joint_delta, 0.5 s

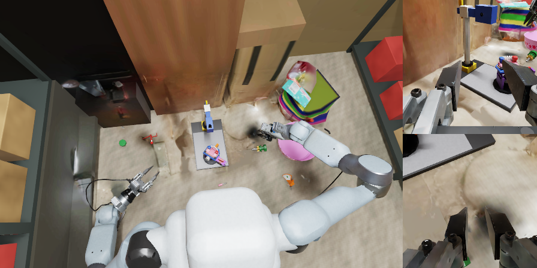R joints 1 23 -73 83 40 -5 -28, 482 -304 205, 33 44 -83, 90 -40 15, 19. L joints 102 -47 -36 -88 -40 -34 51, 315 263 286, 66 -74 -11, -74 -67 0, 43. Camera 51 38 1493, 34 -2 -94, -11 -99 -1

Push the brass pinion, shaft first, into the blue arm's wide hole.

R505554452377445572417499 L500500500500500500500501
